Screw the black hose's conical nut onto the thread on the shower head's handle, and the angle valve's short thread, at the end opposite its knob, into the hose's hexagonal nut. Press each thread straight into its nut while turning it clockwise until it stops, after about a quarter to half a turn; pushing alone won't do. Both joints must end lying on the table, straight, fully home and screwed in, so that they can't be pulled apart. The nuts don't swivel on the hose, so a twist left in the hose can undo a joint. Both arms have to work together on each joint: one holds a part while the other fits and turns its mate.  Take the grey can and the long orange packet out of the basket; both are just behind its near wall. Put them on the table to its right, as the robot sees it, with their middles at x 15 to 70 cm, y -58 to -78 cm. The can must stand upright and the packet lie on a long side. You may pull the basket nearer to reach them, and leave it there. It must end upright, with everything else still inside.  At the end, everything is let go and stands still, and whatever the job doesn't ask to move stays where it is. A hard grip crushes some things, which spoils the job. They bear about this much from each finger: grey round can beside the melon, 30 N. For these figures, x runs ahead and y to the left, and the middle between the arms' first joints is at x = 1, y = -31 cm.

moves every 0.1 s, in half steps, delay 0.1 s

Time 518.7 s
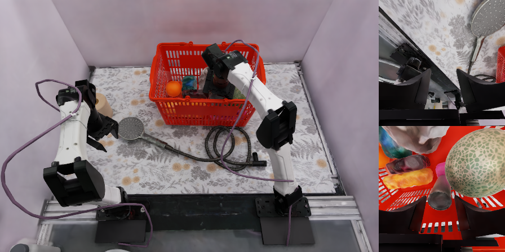C559 R523695399503592538596507474063 L421691345490600500550504587059

R497520499494496499488
R499512498496496498488
R500500500500498500488
R500498500500500500488
R500496500500500500494
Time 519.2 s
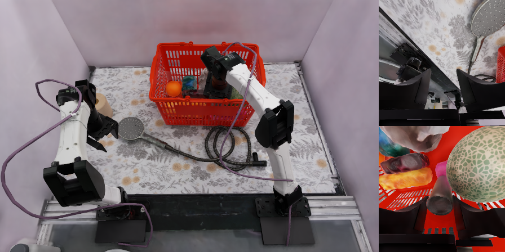C559 R523698399504593536597506476053 L421691345490600500550504587059

R500496500500500500494
R500496500500500500494
R500498500500500500504
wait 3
R499492498
R499486498
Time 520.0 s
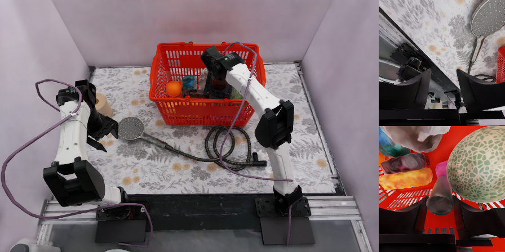C559 R522698399503593536597506476053 L421691345490600500550504587059

R492464498503498508500
R489442498504494514500
R489410498511490524500
R492386498513486532500
R512368490518484531500
